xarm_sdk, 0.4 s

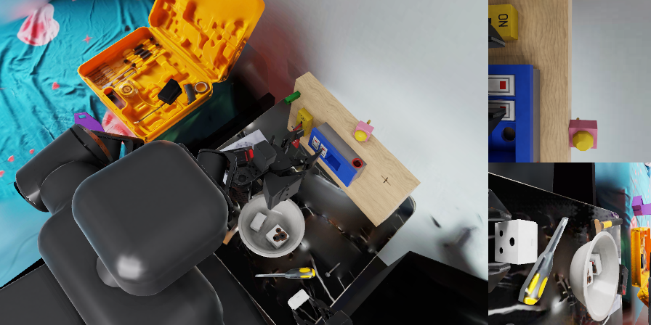R 235 -199 19, 6 86 -50, 100 -7 -1, 43. L 504 74 167, 100 -9 0, -9 -100 0, 63. Camera 33 -205 1086, 30 34 -89, 75 -66 0
right.set_servo_cartesian([234.9, -199.3, 19.1, -179.4, -59.8, 85.3])
right.set_gripper_position(350)
left.set_servo_cartesian([504.3, 73.9, 166.6, 98.0, -89.9, 76.6])
left.set_gripper_position(512)

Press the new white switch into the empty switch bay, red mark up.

right.set_servo_cartesian([234.8, -199.3, 18.9, -179.5, -59.9, 85.4])
right.set_gripper_position(0)
left.set_servo_cartesian([497.7, 74.4, 165.8, 143.0, -89.9, 31.5])
left.set_gripper_position(505)
